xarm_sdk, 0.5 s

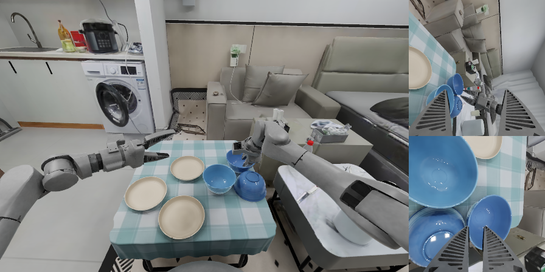R 694 -203 130, 48 1 -88, 88 2 48, 30. L 577 151 324, 63 -76 -18, -8 -29 95, 119. Base. Camera 44 21 713, 84 -1 -55, 0 -100 2
right.set_servo_cartesian([693.9, -202.7, 130.0, 151.2, 0.2, 91.1])
right.set_gripper_position(214)
left.set_servo_cartesian([576.8, 151.4, 323.8, 100.5, -13.9, 37.1])
left.set_gripper_position(841)
base.move(0.0, 0.0, 0.0)

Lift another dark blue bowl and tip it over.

right.set_servo_cartesian([690.3, -185.9, 98.3, 158.2, 0.3, 72.3])
right.set_gripper_position(178)
left.set_servo_cartesian([576.9, 151.4, 323.8, 100.6, -14.0, 37.0])
left.set_gripper_position(847)
